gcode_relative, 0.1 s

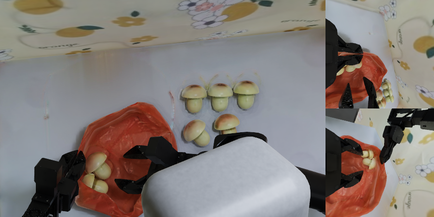R 218 147 70, 20 77 -61, 88 -42 -24, 61. L 267 249 86, 66 -28 -69, -39 -92 0, 1. Camera 119 55 1105, 22 -3 -97, -14 -99 0

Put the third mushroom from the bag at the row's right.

T1 G91 G1 X-0.5 Y0.7 Z0.1
T2 G91 G1 X0.0 Y0.0 Z0.0 A0.0 B0.0 C0.0 S0.0
